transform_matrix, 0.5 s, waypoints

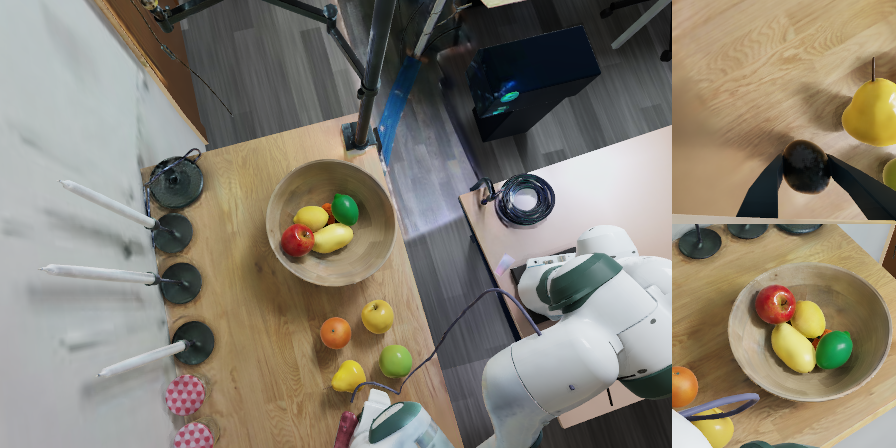R 608 139 37, -2 1 -100, -55 -83 0, 60. Camera 580 -165 1107, -6 -17 -98, -95 32 0
matrix: 0.832 -0.554 -0.017 0.608 -0.554 -0.832 0.007 0.139 -0.018 0.004 -1.000 0.037; gripper: 0.060

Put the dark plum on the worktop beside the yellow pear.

matrix: 0.833 -0.553 -0.001 0.605 -0.553 -0.833 0.001 0.138 -0.001 0.000 -1.000 0.033; gripper: 0.077
